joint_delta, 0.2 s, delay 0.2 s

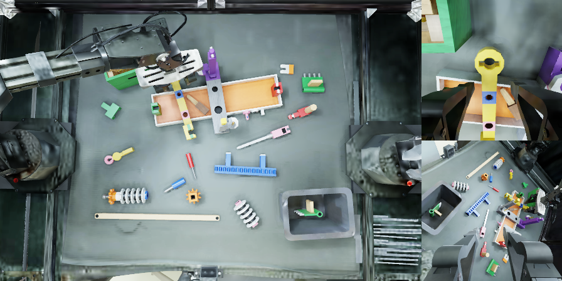R joints 9 -66 32 -5 78 144, -9 -304 340, -3 70 -71, 71 51 48, 32. L joints 27 20 7 0 61 -83, 190 88 50, 1 -2 -100, 33 -94 2, 45. Camera -5 -7 717, 7 1 -100, 1 -100 0

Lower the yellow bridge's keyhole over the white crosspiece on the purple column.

R523528495472499526499 L499513508501488500501
